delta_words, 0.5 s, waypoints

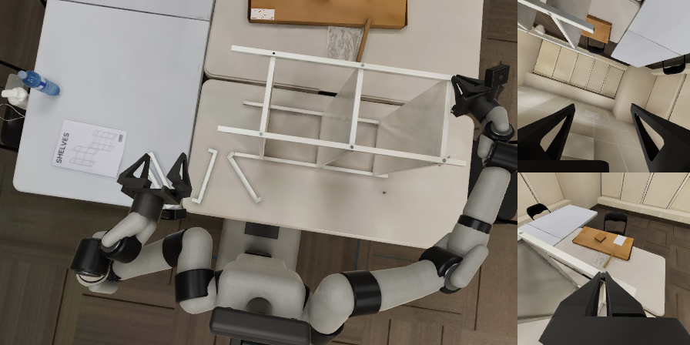R 522 783 314, -28 45 85, 94 -3 33, 8. L -202 636 84, 16 37 91, -94 33 3, 89. Camera 1309, 0 100 9, 100 0 0

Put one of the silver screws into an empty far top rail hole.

R right 1 down 2 tipaway 0 open 16 L close 1
